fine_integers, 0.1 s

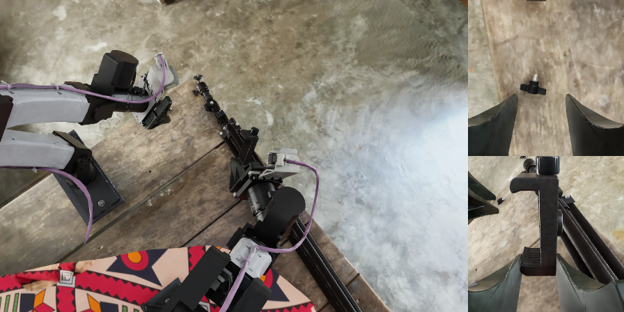R 298 -1 100, 38 89 -25, 74 -45 -49, 32. L 245 249 24, 68 -13 -72, -14 -99 5, 49. Camera 133 -187 893, 20 25 -95, 79 -62 0
29791,-74,9966,-18470,-6053,-9964,3193,24497,24948,2445,28231,-1747,11276,4895

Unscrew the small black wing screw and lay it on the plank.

29621,1158,10459,-19029,-7056,-9004,0,25315,25387,6049,26676,131,11518,4980
